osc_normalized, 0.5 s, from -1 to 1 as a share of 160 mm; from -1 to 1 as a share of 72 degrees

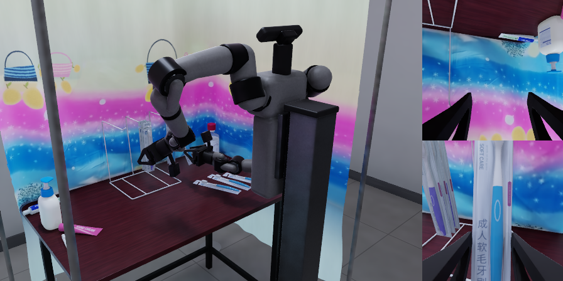R 449 24 175, 97 26 4, 26 -97 -2, 39. L 353 298 242, 75 35 -57, -42 91 0, 55. Camera -844 991 811, 72 -61 -34, -65 -76 0

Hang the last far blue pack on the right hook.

[0.035, 0.004, -0.026, 0.005, -0.025, 0.006, 0.23, 0.000, 0.000, 0.000, 0.000, 0.000, 0.000, -0.25]
